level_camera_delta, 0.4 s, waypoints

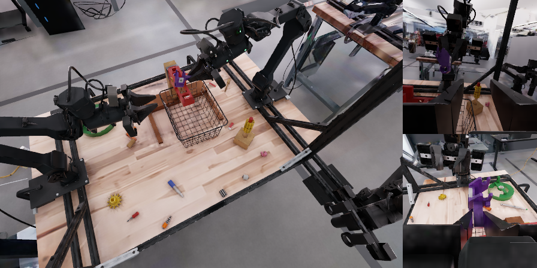R -31 446 469, -84 47 -29, -32 3 95, 11. L -142 446 366, 95 -8 31, 29 -14 -95, 31. Camera 774, 1 87 50, 100 -1 0

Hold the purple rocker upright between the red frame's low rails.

R518528549512495486489 L500500500500500500501
